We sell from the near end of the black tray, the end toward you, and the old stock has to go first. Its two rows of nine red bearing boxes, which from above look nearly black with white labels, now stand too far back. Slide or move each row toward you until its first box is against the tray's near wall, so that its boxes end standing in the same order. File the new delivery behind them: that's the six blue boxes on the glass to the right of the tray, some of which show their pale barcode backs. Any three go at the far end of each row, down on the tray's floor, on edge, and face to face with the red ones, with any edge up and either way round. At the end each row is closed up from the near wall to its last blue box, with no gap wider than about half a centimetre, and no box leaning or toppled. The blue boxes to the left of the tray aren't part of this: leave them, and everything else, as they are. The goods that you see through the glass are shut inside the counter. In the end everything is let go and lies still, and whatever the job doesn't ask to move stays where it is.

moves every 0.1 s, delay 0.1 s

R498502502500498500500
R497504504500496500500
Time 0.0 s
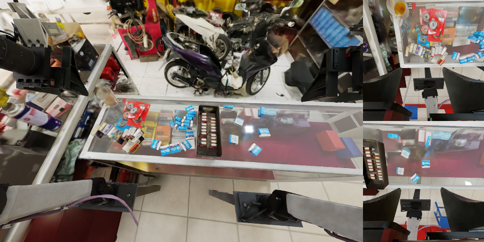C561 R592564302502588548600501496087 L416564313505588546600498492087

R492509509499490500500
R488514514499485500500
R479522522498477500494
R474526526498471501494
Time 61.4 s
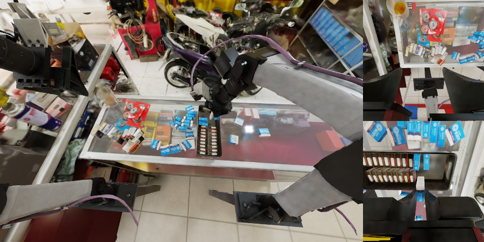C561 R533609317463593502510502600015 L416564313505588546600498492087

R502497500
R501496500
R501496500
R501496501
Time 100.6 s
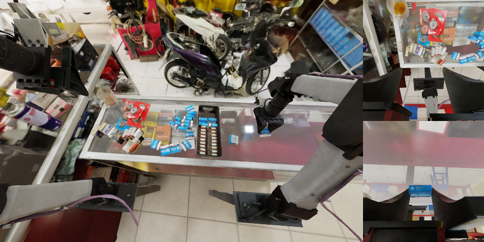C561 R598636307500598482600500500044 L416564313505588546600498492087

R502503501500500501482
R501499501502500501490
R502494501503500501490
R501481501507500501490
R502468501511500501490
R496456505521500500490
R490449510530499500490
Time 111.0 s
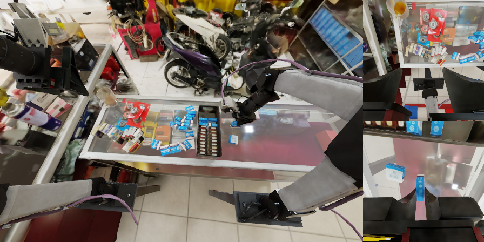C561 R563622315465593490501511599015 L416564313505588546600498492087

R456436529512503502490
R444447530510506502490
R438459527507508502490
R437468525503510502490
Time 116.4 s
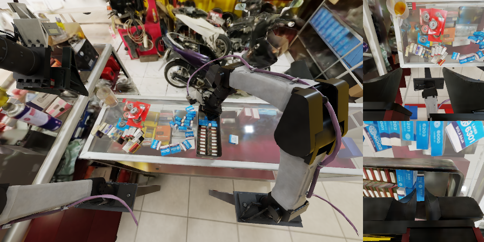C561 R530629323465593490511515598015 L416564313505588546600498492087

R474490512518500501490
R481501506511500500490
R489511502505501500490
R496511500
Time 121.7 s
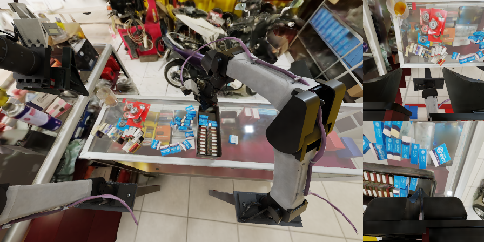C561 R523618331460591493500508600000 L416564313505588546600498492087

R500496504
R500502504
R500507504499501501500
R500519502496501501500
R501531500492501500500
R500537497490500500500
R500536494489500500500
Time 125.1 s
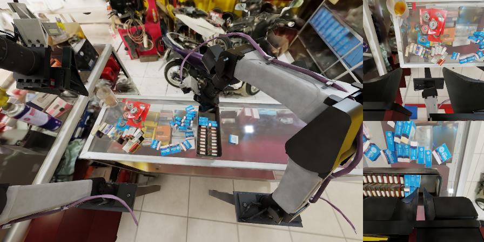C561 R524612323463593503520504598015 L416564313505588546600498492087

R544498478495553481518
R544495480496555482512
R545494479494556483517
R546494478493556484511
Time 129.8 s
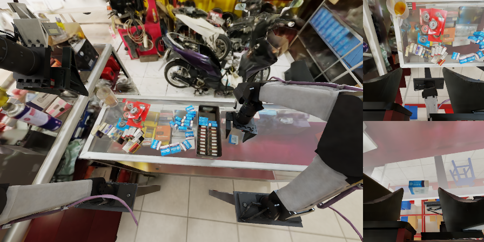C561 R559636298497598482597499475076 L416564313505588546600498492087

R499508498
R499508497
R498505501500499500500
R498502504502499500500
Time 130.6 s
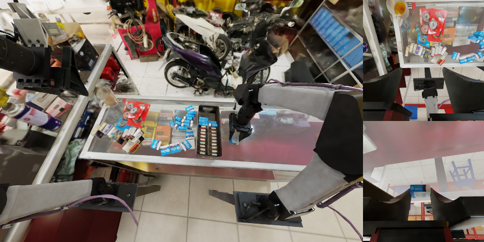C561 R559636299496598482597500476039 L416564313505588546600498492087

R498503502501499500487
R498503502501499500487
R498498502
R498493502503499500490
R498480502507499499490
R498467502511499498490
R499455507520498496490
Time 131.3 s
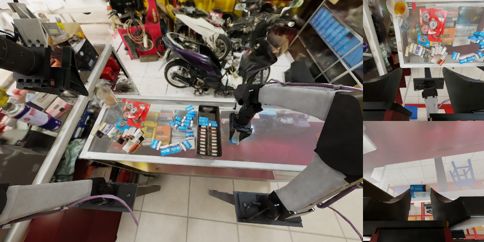C561 R560634299497599485597499476039 L416564313505588546600498492087

R499449512527497495490
R501461517533495493490
R503474523536494492490
R506483521535494491490
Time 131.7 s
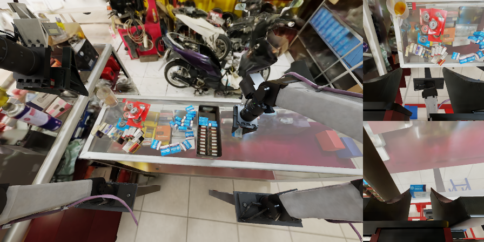C561 R559623306502598522598503480039 L416564313505588546600498492087

R508486519534494491490
R509486519535493491490
R509485518535493491490
R509486517534492490490
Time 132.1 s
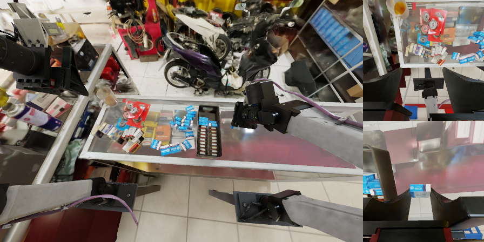C561 R560621315505579561599505486039 L416564313505588546600498492087

R509488517534492490490
R509490516534492491490
R508492515533492491490
R507499512528493492490
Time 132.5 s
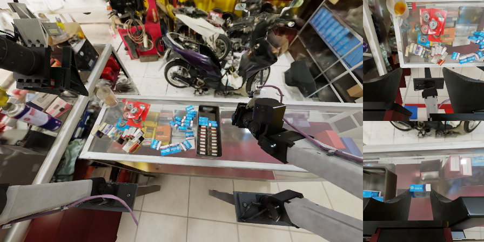C561 R562617324502542591600506495039 L416564313505588546600498492087

R507507511522494492490
R506528503509496493490
R502539499501496494490
R499536498498496496490
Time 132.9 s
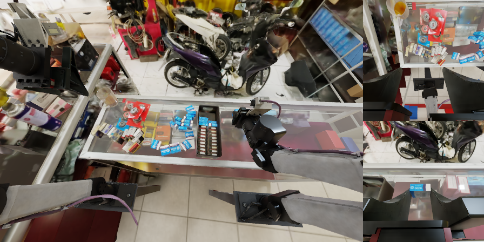C561 R564622328502521598600502497039 L416564313505588546600498492087

R498529499498497497490
R498519500499497498490
R498515501499498498490
R498508501
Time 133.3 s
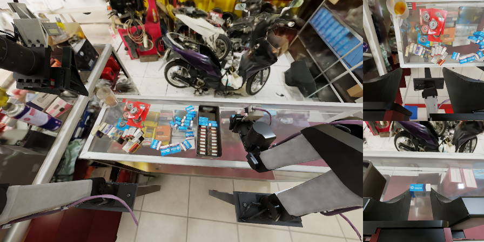C561 R565630327502522598600501498039 L416564313505588546600498492087

R498507500499498498490
R498506499498498499490
R498506499497498499490
R498506499497498499490
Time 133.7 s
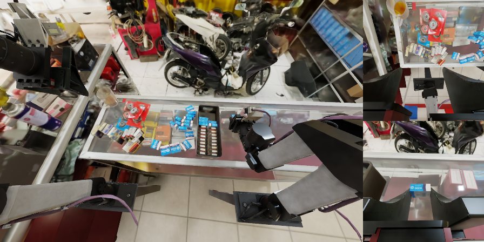C561 R564630328502520598600501498039 L416564313505588546600498492087

R498506499497498499490
R498506499497498499490
R498506499497498499490
R498506499497498499490
R498506499497498499490
R498504499498498499490
R498504499498498499524
R498504500498498499524
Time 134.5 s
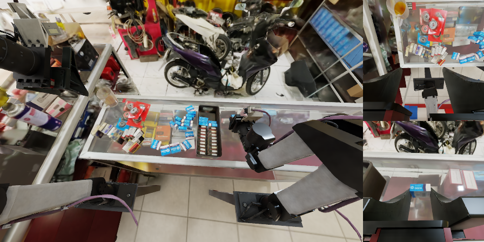C561 R564631327501522597600500499044 L416564313505588546600498492087

R498501501500498500518
R498495502
R499495502
R499494502
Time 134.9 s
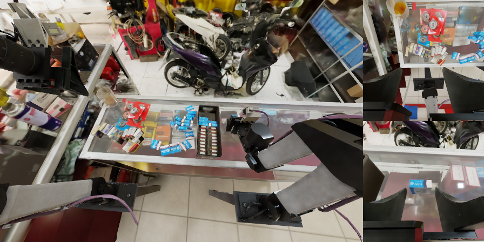C561 R564633327500525597600499500062 L416564313505588546600498492087

R499495502
R499490502501500500500
R499486503499500500500
R499473504495500500500
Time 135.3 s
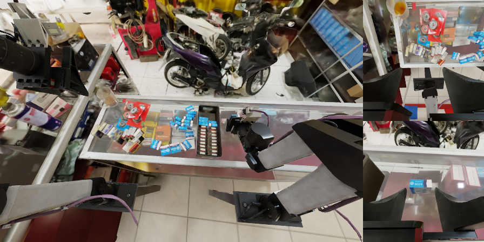C561 R564633326500528596600499500062 L416564313505588546600498492087

R498461507493500500500
R498443510492497501500
R496429516492495503500
R493431522496482504500
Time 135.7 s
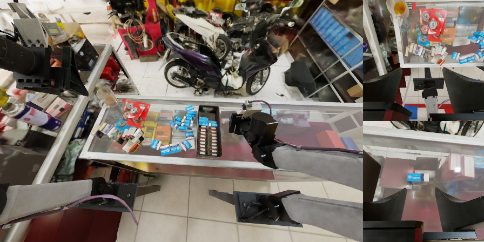C561 R566628322501554584600495501062 L416564313505588546600498492087

R490446522496469504500
R488469514492457500500
R482476511491450498500
R480477512494446496500
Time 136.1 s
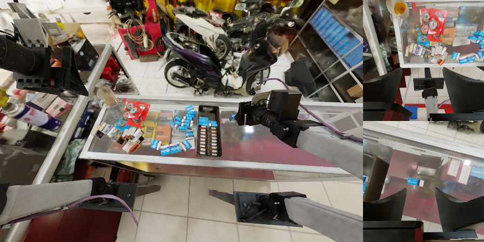C561 R568621323477570568596503529062 L416564313505588546600498492087

R482476514497445495500
R485476515500445492500
R487478517502445490500
R490480518505445488500
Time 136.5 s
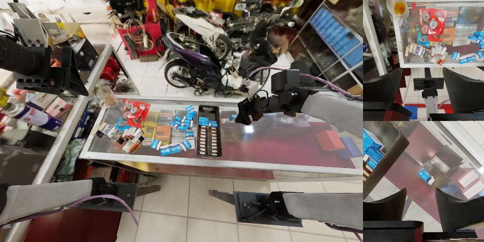C561 R565620320454583531570512571062 L416564313505588546600498492087

R492484520507446487500
R492487519509448486500
R493490518510450486500
R496500517511458487500
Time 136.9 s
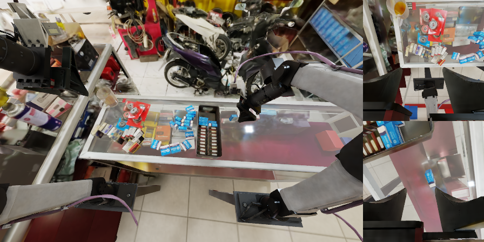C561 R563617321455589502528512595062 L416564313505588546600498492087

R499509518511466489500
R499521516509478493500
R499527515507487496500
R497525511505493498500
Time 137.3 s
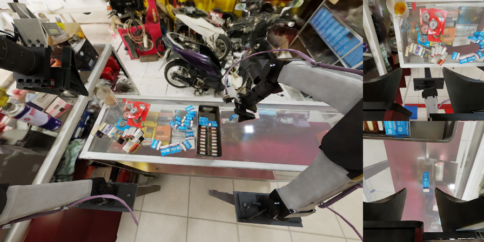C561 R564624325463593499504503600062 L416564313505588546600498492087

R497523503501495499500
R496513502501496499500
R495505502502497500500
R495501503502497500500
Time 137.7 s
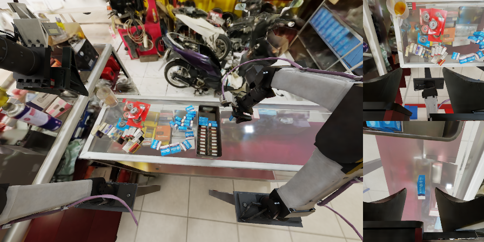C561 R564629325464593498503503600062 L416564313505588546600498492087

R495500503502497500500
R495500503502497500500
R495500503502497500500
R495500503502497500500
R494500503502497500500
R495500503502497500500
R496500503
R497500503
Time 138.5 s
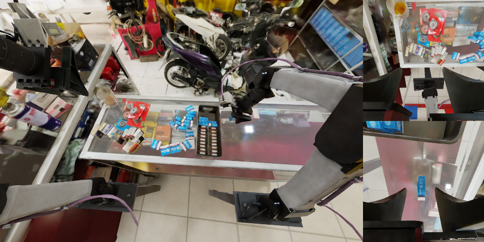C561 R564629325464593498501503600062 L416564313505588546600498492087

R497500503
R497500503
R497500503
R497499502
R498499501
hold
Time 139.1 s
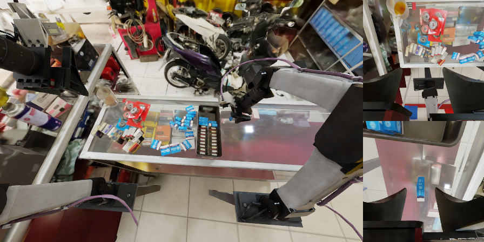C561 R563629326464593498500502600062 L416564313505588546600498492087

hold
hold
R500500501500500500460
R500500501500500500460
R500500501500500500460
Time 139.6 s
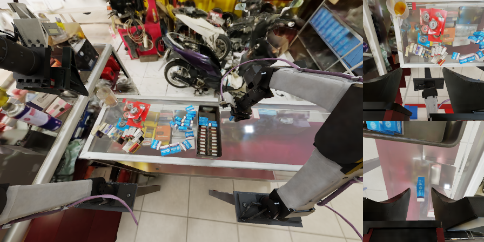C561 R563629326464593498500502600023 L416564313505588546600498492087

R500499501501500500477
R500499501500500500486
R500499501500500500486
R500499501500500500486
R500494501
R500488502
R499470503
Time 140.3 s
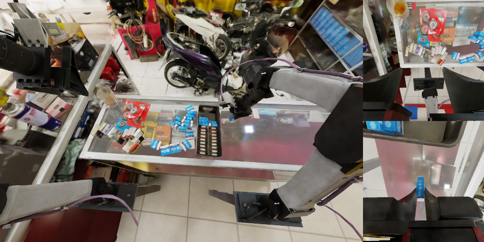C561 R563629325464593497500504600015 L416564313505588546600498492087

R498454506503500501490
R485442509505502501490
R473435508506504501490
R455439505507506501490
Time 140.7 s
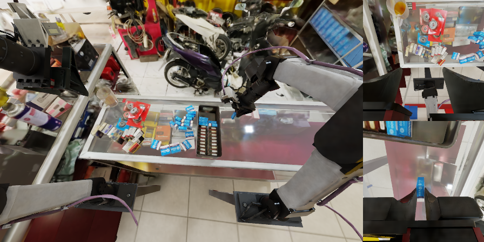C561 R560617324465593493499507600015 L416564313505588546600498492087

R444445502507509501490
R441453498505512501490
R442456496503514501490
R462480499502513501490
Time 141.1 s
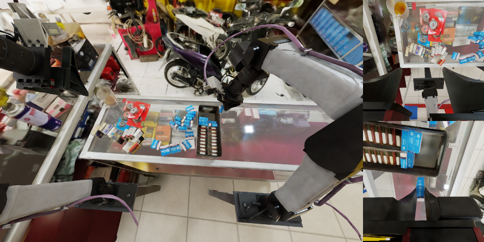C561 R539605324465593499501502600015 L416564313505588546600498492087

R480507503501512501490
R496520503499509500490
R504522498497507499490
R504511498498505499490
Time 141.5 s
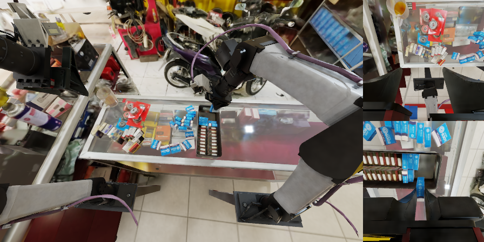C561 R533608325464593503508500600015 L416564313505588546600498492087

R503505498498504499490
R503500499499503500490
R503500499
R502500499
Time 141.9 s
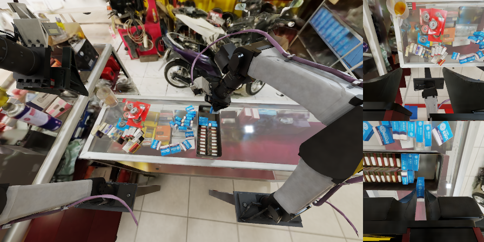C561 R533610325464593502509501600015 L416564313505588546600498492087

R502500499
R502499499
R502500499
R502500499
R502499499
R502499499
R503499499
R503499499
R502499499
R502499499
R502499499
R502499499
R502499499
R502499499
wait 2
R501498500
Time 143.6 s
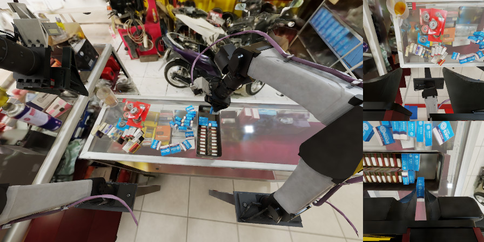C561 R534610325464593502510502599015 L416564313505588546600498492087

R501498500
R501498500
R501498500
R502503500
R502507500
R503516499500501500490
R503522499
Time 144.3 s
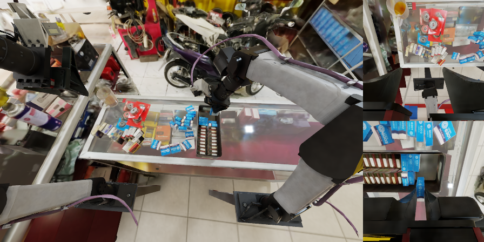C561 R534614325464593502511502599015 L416564313505588546600498492087

R503526498
R503528498
R503526499
R503526499
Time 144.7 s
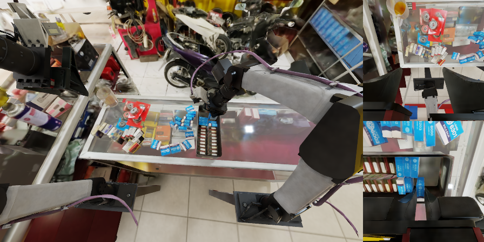C561 R534624324464593503511501599015 L416564313505588546600498492087

R503522499
R503520499
R503514499
R502509499
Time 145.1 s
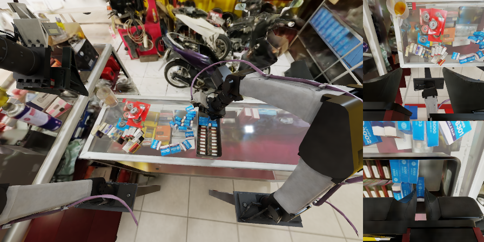C561 R534629324464593504511500599015 L416564313505588546600498492087

R502507499
R502507499
R502507499
R502507499
R502507499
R502507499
R502507499497500499514
R502507499497500499513
R502507500498500499511
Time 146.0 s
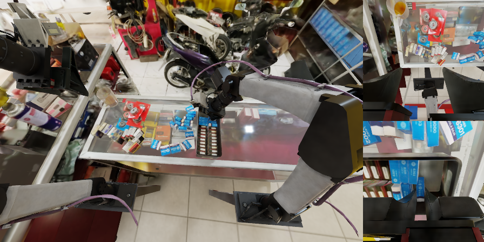C561 R534629324464593503511501599027 L416564313505588546600498492087

R502504501
R502504499
R502504499
R501500500499500500500
R501495500501500500500
R500481502504500502500
R500468504508500503500
R500453508507498502491
R501444510504496501491
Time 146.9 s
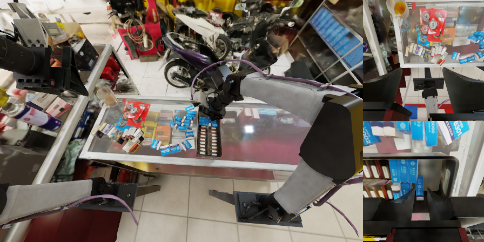C561 R534624324464593505511499599024 L416564313505588546600498492087

R500445520499492498482
R500449528495489495487
R499488525496490496489
R499522520500493498500
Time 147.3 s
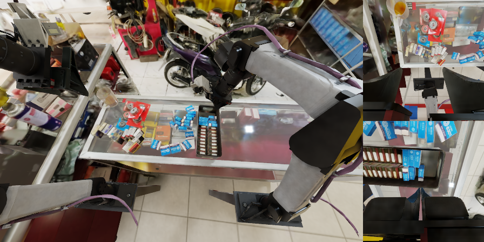C561 R534609328467594495505507600000 L416564313505588546600498492087

R501529510501495499500
R503525503500497499500
R504517500
R504510500
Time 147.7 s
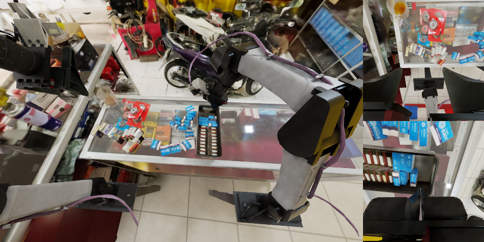C561 R534616329468595495502506600000 L416564313505588546600498492087

R503505501
R503503502
R503503502
R503503502
R503503502
R503503502
R503503502
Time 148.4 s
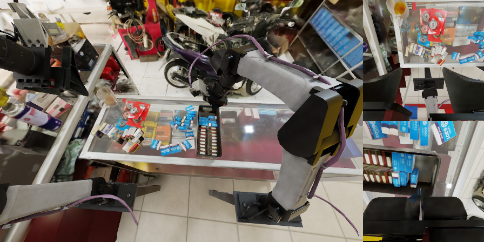C561 R534616330468595495502506600000 L416564313505588546600498492087

R502503501
R501503501
R500503500
R500503500
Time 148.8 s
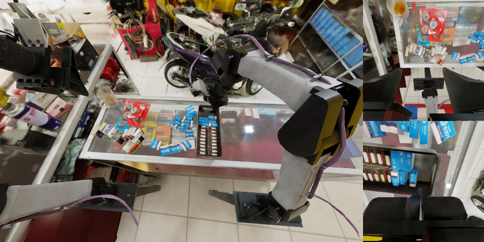C561 R535617330468595495501506600000 L416564313505588546600498492087

R500503500
R500503500
R500503500
R500502500
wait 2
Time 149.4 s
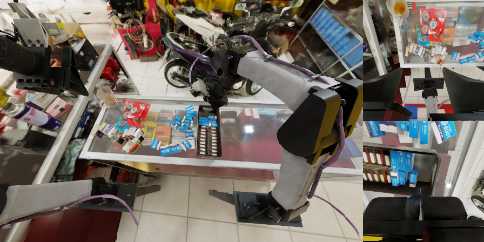C561 R535617330468595494501506600000 L416564313505588546600498492087

hold
R500506500498500500500
R500511500
R500521499495500500500
R499528498493500500500
R499533494490500500500
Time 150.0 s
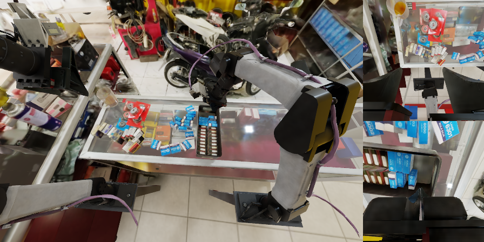C561 R535623330470595490501510599000 L416564313505588546600498492087

R497533492489500501500
R496524489486500502500
R495516487483500503500
R493506487486500503500
